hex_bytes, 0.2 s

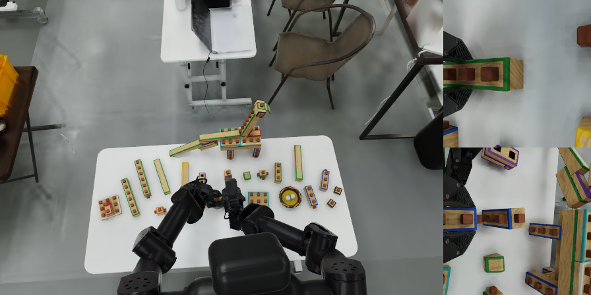R 23 1399 483, -6 73 68, 99 -4 13, 32. L -23 1446 444, 49 87 8, -16 0 99, 31. Camera 1464, -1 89 45, 100 1 0

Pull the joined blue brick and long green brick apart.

7F37FB8048048017FBFFF7F2809800800800800FFF
